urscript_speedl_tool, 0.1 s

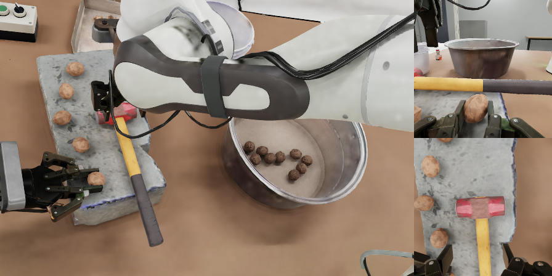R 0 659 445, -6 100 -1, 94 6 34, 70. L -42 730 324, 93 18 32, 33 -1 -94, 33. Camera 847, 22 83 52, 97 -25 0

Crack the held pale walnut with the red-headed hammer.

speedl(in_tool([-0.009, 0.014, 0.076, 0.00, 0.00, -0.03]), a=5) # right
rq_move(53) # right
speedl(in_tool([-0.011, 0.001, 0.005, 0.00, 0.00, 0.00]), a=5) # left
rq_move(254) # left
